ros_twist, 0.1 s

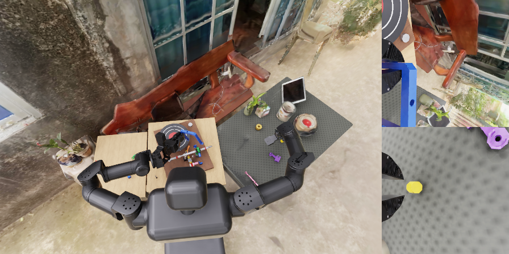R 439 -707 60, 14 -45 -88, 95 30 0, 22. L 451 11 236, 75 -58 -32, -48 -81 35, 10. Camera -93 -20 1300, 49 -3 -87, -9 -100 -2

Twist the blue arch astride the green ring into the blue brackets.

right_twist: {linear: {x: 0.000, y: 0.000, z: 0.000}, angular: {x: 0.00, y: 0.00, z: 0.00}}
right_gripper: {position: 0.022}
left_twist: {linear: {x: -0.103, y: -0.143, z: -0.138}, angular: {x: 0.70, y: -0.40, z: -0.94}}
left_gripper: {position: 0.000}
